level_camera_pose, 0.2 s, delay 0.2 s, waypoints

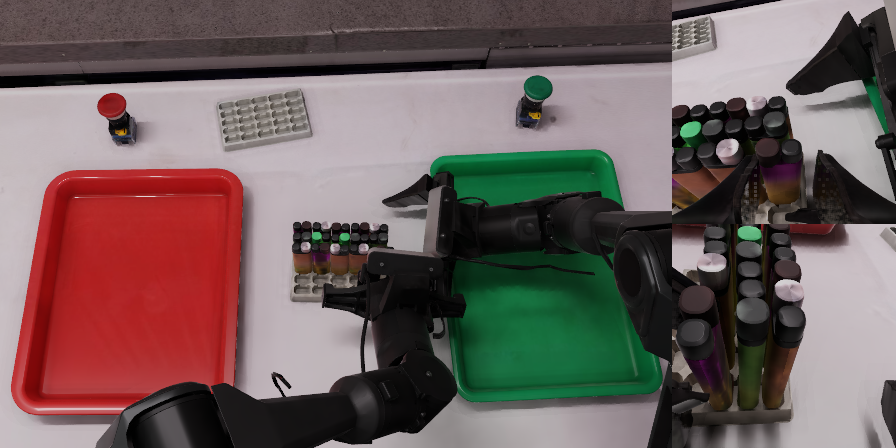R 67 844 379, -84 52 14, 8 -12 99, 100. L 58 805 334, -6 52 85, 99 15 -2, 30. Camera 871, 0 90 43, 100 0 0
R517711345416552514508488599100 L515701333494552585599515498030

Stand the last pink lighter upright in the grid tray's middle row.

R518710345417554513508489599100 L515694323493552585599515499029
